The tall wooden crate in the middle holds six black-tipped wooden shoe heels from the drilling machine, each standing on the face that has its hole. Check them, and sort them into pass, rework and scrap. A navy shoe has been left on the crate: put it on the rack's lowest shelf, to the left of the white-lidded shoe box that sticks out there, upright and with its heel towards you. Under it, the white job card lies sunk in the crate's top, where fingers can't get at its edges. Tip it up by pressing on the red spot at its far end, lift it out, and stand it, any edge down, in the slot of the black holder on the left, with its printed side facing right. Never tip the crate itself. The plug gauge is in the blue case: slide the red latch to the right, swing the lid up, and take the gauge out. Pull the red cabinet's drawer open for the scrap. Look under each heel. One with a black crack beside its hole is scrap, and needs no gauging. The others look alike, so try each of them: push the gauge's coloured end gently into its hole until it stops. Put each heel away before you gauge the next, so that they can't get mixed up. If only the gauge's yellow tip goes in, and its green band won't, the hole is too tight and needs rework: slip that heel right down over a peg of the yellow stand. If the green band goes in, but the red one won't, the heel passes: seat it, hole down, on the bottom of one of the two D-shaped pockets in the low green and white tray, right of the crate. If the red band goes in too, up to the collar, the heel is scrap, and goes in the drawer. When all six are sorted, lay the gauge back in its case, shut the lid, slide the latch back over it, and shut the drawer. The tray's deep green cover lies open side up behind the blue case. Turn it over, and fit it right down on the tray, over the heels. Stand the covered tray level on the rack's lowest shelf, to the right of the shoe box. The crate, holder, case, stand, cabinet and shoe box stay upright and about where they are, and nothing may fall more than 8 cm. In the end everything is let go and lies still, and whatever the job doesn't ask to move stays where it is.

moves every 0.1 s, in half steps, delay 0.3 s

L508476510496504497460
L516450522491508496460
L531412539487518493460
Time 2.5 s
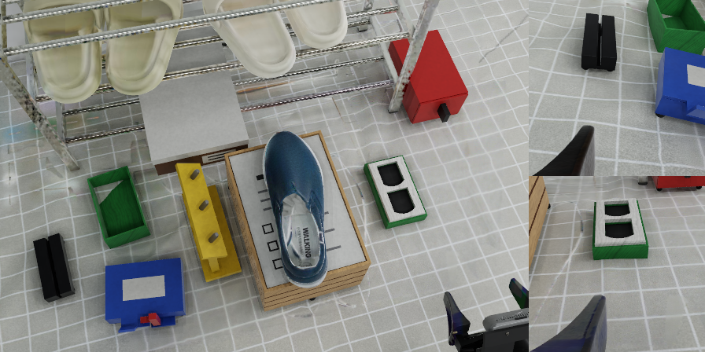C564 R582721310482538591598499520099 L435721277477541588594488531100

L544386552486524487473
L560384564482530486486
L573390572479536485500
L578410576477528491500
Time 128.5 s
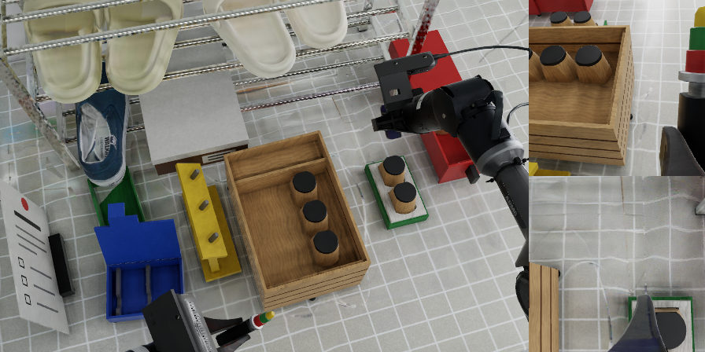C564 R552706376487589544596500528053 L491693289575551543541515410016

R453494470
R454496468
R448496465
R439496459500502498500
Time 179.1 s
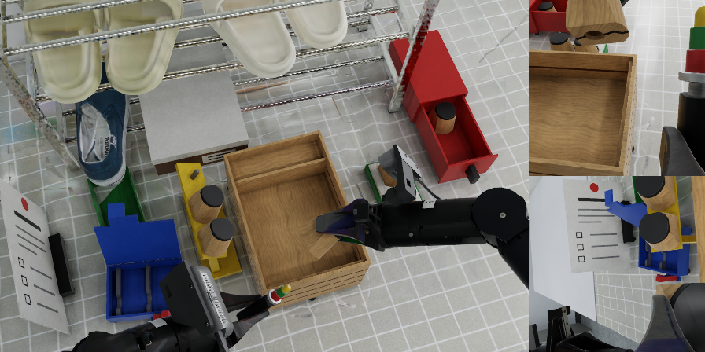C564 R519687322414549514551586509037 L498691296580544541542508410016

R501472486501496513490 L514490521501500496490
R501474486501496513490 L514492521501500496490
R501476486501496513490 L512492521501500496490
R501476486502496511490 L508494518
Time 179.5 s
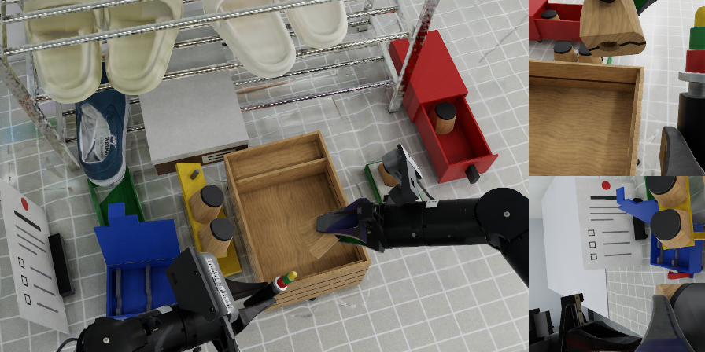C564 R519686322412545512546588507037 L500689300581542541542506410016

R501476488504498509490 L505494513
R501478488505498507490 L504496509
R502478490505498507490 L505496507
R502482492503498505490 L505496507
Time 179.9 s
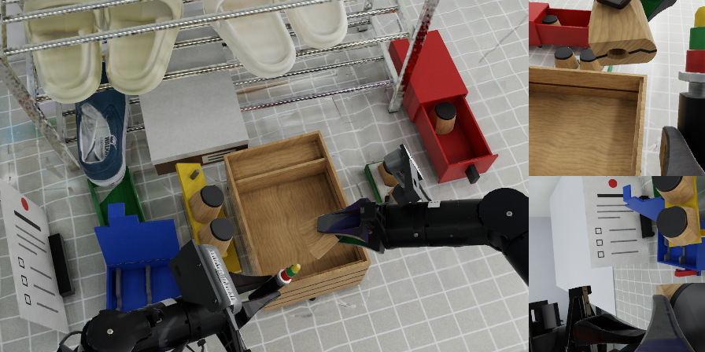C564 R519685321410543512544590507037 L501689302582541541542505410016

R501490494 L502496509
R499494496 L503498507
L501498504
hold
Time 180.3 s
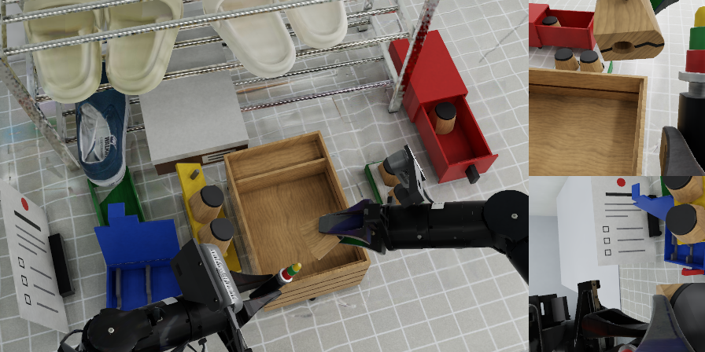C564 R519683320409541512542591508037 L502689302582541541542505410016

hold
hold
hold
hold
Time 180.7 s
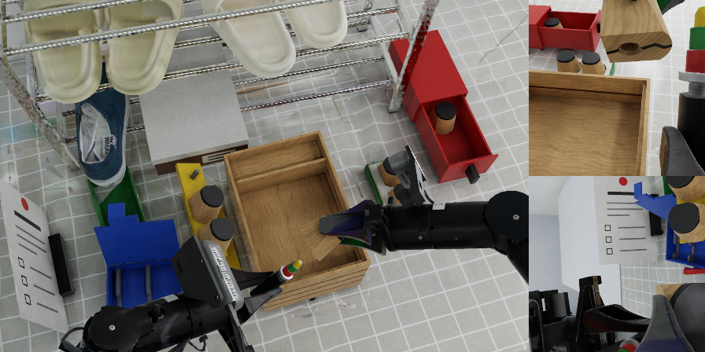C564 R519683320409540512541591509037 L502688303582541541542506410016

R517508518504500493490 L482508478501498506490
R534514534508502483490 L464516456501498515490
R553524550510502473490 L450524436504498521490
R561534560511502468490 L444532425501500523490
R563538560509502467490 L445534419501500523490
R565538563509502465490 L463526441499502516490
R566538563511500466490 L481518465496502509490
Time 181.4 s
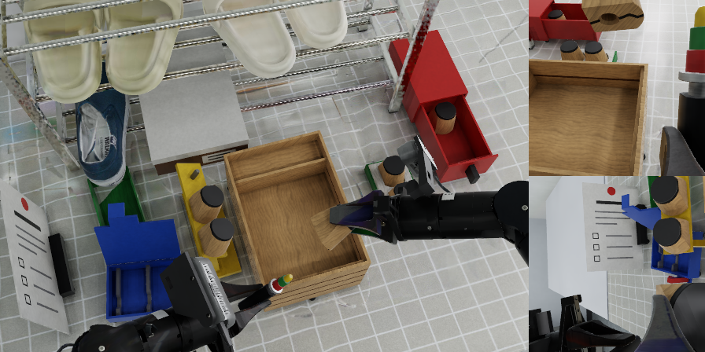C564 R525684326413548515550586513037 L496690296578545544543513411016

R566538563511500466490 L493514482495500505490
R569538561511500466490 L496512489
R568538563511502466490 L496510491
R569536561511502466490 L496510491
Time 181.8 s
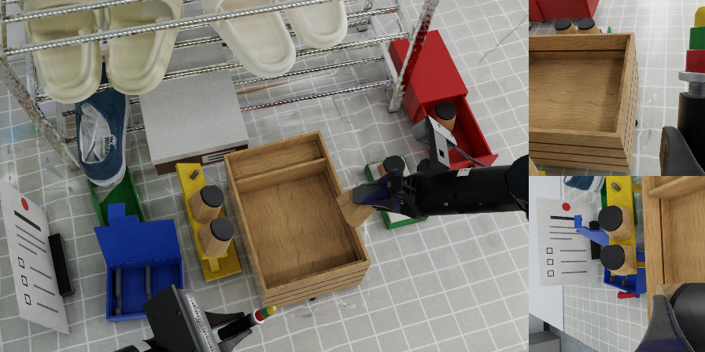C564 R535688336423561519563575517037 L492691290575550543541516410016

R571536562511502466490 L495508493
R572536564511502466490 L497504495
R570536564511502466490 L499502496
R570536564511502466490
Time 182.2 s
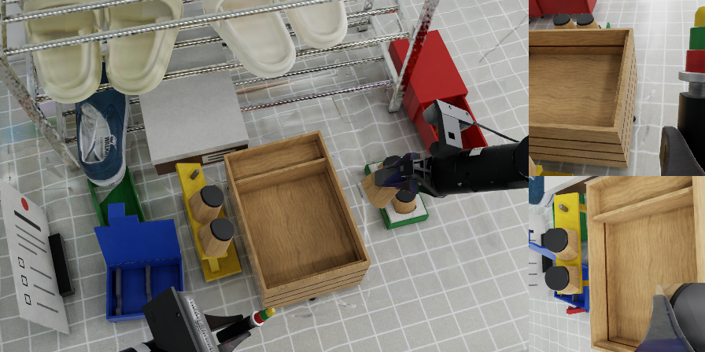C564 R545693345434571524575563521038 L491692289574551543542516410016

R572534564514502464490
R572532566513504466490
R575532571515504466490
R577532571516504464490
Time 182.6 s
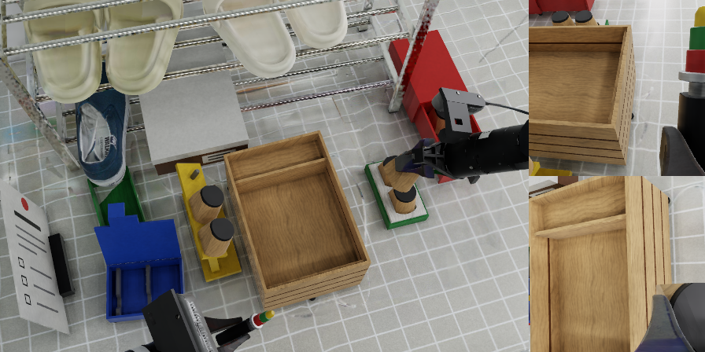C564 R554697352445579527583550524038 L491693289574551543541515410016

R575530571516504464490
R575530571516504464490
R577528571516504464490
R577528569515504466490
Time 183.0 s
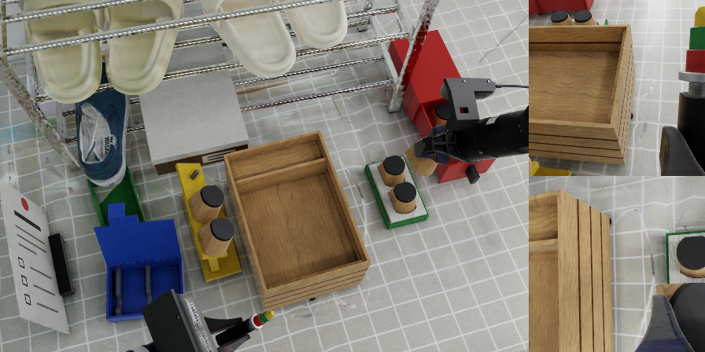C564 R565702363461586534591531526038 L491693289574551543541515410016

R575532571513504468490
R571536572512502470490
R565536571512502472490
R550528553510502480490
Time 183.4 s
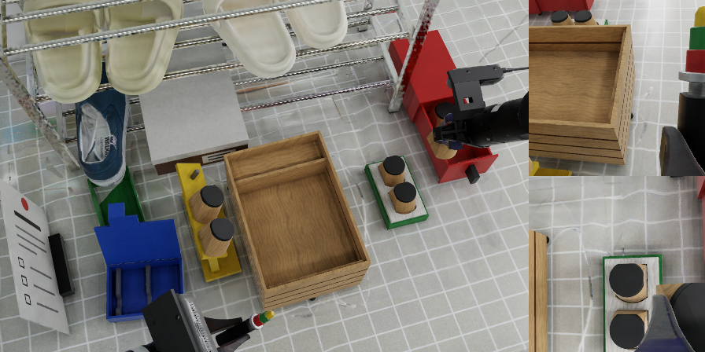C564 R576706373475589540595515526038 L491693289574551543541515410016

R538526545509502486490
R528528541506500491490
R524528540506500493490
R523526536506500493490
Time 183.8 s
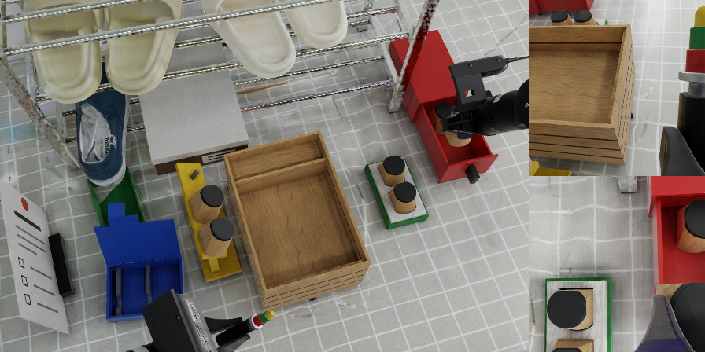C564 R582712380484589543596504526038 L491693289574551543541515410016

R521520529505502495490
R519516526505502495490
R519514526505500495490
R517514524505500495490
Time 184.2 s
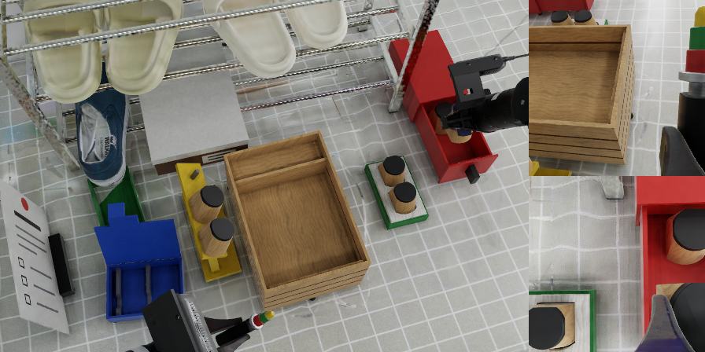C564 R584716384485589543596503526038 L491693289574551543541515410016

R517514524505500495490
R515512524505502495490
R514508519505502497490
R513504515
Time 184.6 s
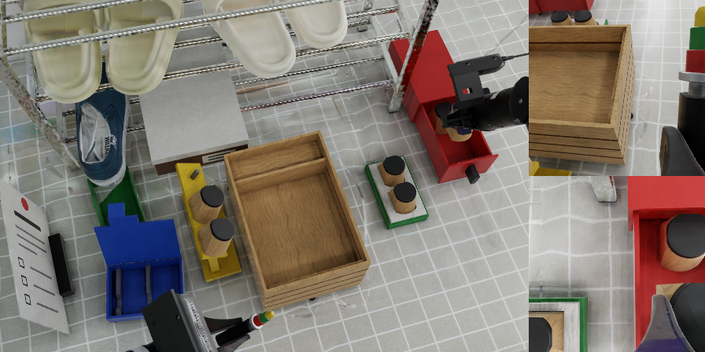C564 R585718386486589543596502527038 L491693289574551543541515410016

R514502513
R512502513
R510500512
R510500512
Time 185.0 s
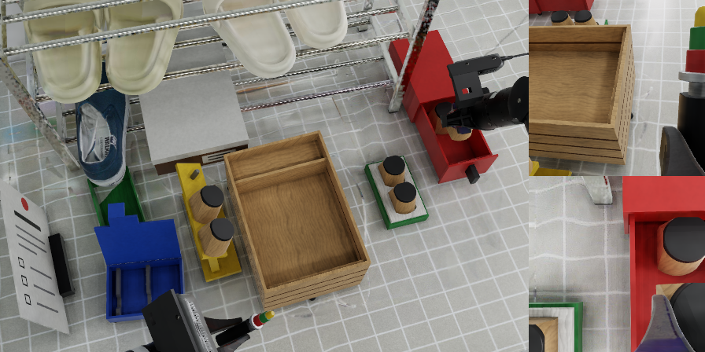C564 R586719387486589543596502526038 L491693289574551543541515410016

R510500510
R507500506
R504500503
hold
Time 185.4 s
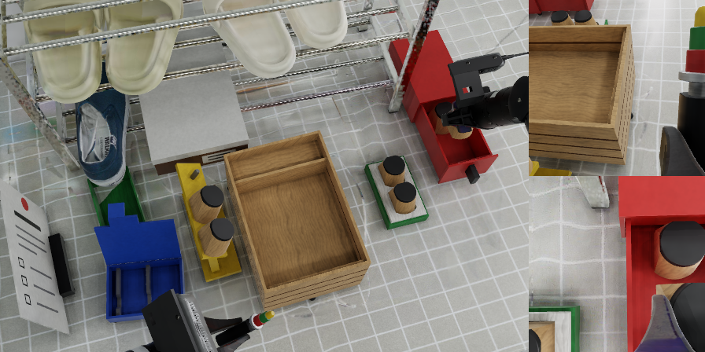C564 R586719388487588545597501526038 L491693289574551543541515410016

hold
hold
hold
hold
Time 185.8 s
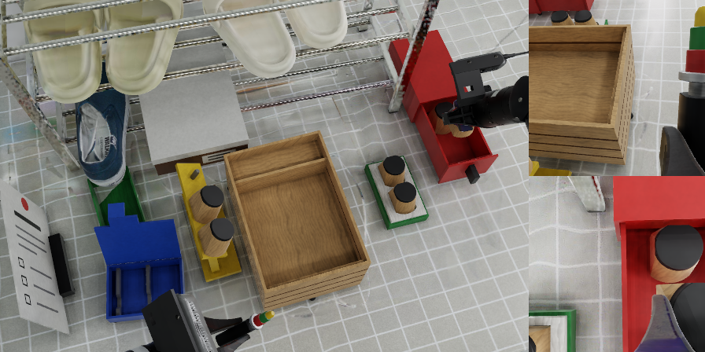C564 R587719389487588545597501526038 L491693289574551543541515410016

R500512500
R500524500
R498548500
R496568497498498500490
R496580499 L487510505496504507490
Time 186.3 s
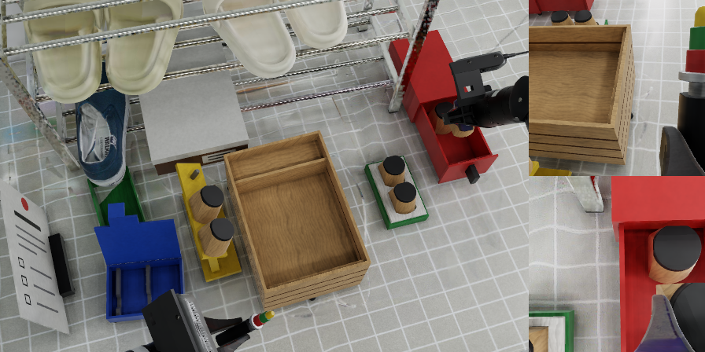C564 R587720389488588546597500526038 L491693289574551543541515410016

R492580498 L471518512494506517490
R488562508 L449530520490510530490
R484546517 L433538527487512542490
R485524513 L451530520489510532490
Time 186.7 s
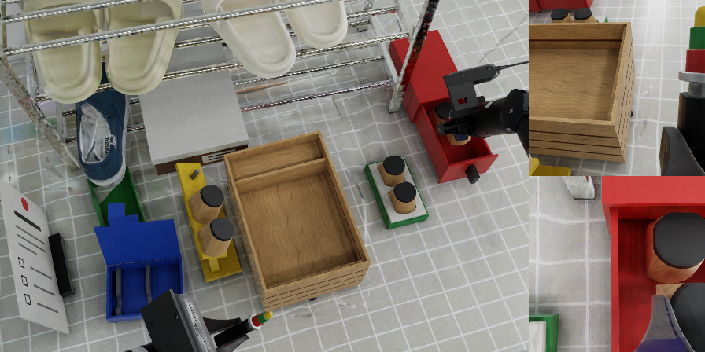C564 R588731390489588545596498527038 L489693288573554542541515410016

R488510508500500502514 L447532520491508535490
R489500504500500502511 L440536524490508539490
R489500502500500502510 L453526521494506529490
R495484493 L446530523493504533490
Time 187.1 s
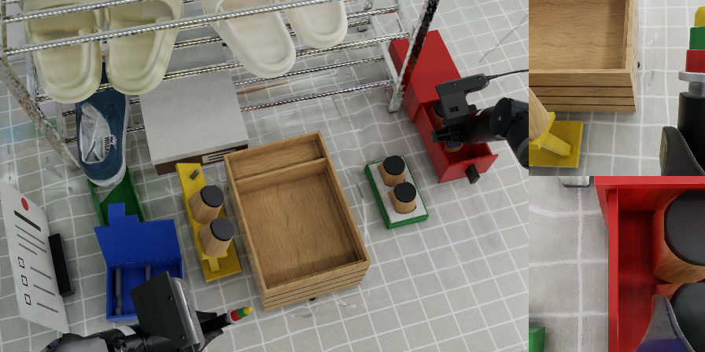C564 R587737391489589545596499527038 L481699291564568535534516407016

R501472486 L437534526492504537490
R501474486 L450526522494502529490
R499450477 L448528522492504529490
R494432470 L444532525490506530490
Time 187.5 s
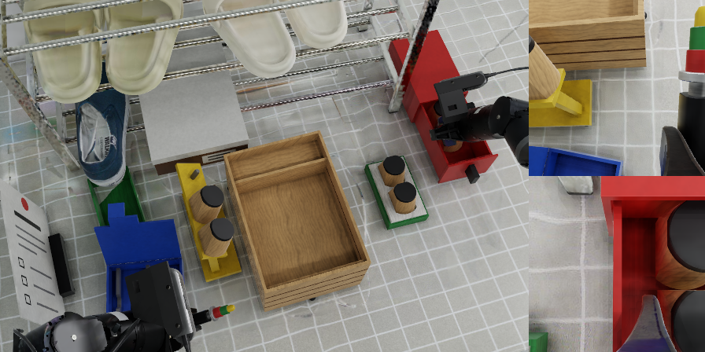C564 R587736392489588545596498528048 L471704295550582529526518405016

R494430470 L446532525490506529490
R490428469 L443540529488508528490
R485428466 L440546532484508525490
R479424463 L435554537483510525490
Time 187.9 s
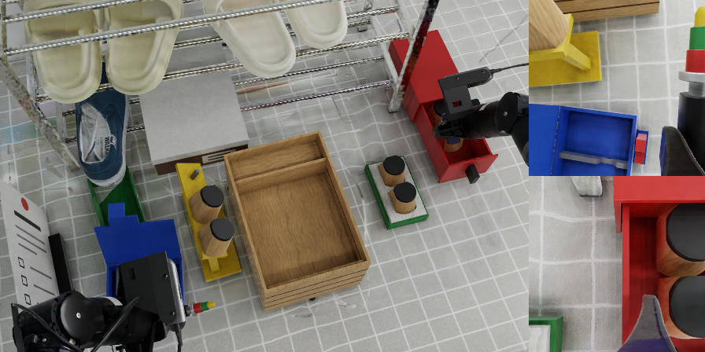C564 R586729389488588545596499527048 L464708297538589524521517404016

R483444472 L451538529488510518490
R494458462502500502506 L457542530494508511490
R502468449505500505506 L458550536497506505490
R509470438509500508500 L454562544497504505490
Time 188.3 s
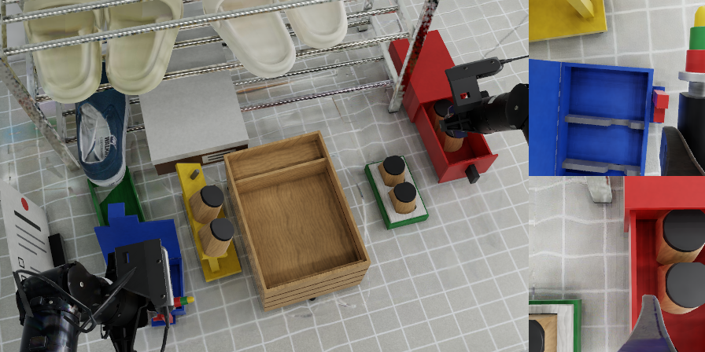C564 R585717385488588546596499527048 L455716301527595515517511402016

R507478455507500508500 L463550539501504504490
R514504460513500507500 L472556537503504505490
R523530458517500508500 L477566534504504503490
R528544455519500508500 L481576533
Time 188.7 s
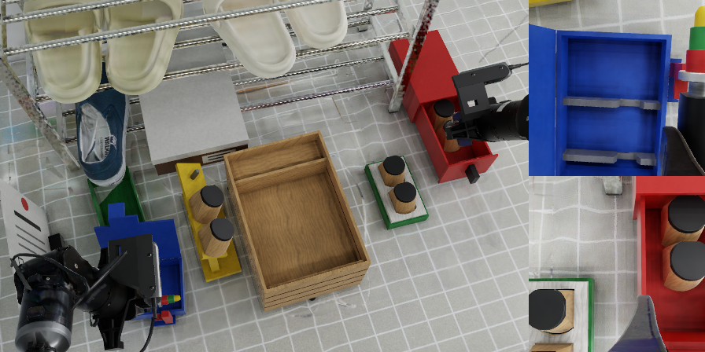C564 R585711377486586549596500527053 L448726305524597509514505401016

R523534466515500507500 L487566524
R518526471513500505500 L495540515
R517522475510502502500 L498518510
R516522475508502500500 L501510506
